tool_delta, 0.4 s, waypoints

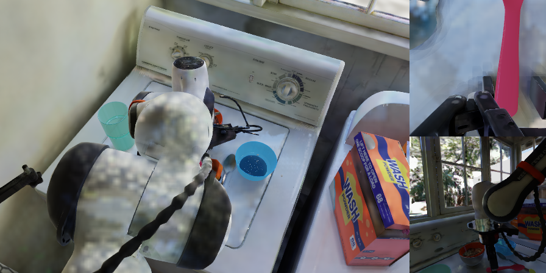R -25 885 592, 3 100 -9, -91 -1 -43, 36. Camera 908, 0 79 61, 100 0 0

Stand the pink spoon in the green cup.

R499498504501499500464
